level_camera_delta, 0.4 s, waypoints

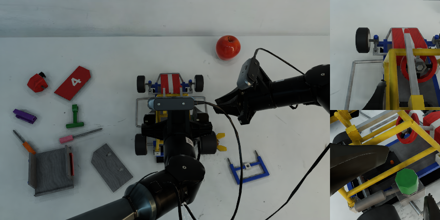R 134 549 357, -79 59 16, 36 23 90, 17. L 23 529 326, -2 49 87, 100 0 3, 84. Camera 684, 0 85 53, 100 0 0

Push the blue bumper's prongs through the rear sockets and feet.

R515509484491508489501 L503478481499500501501
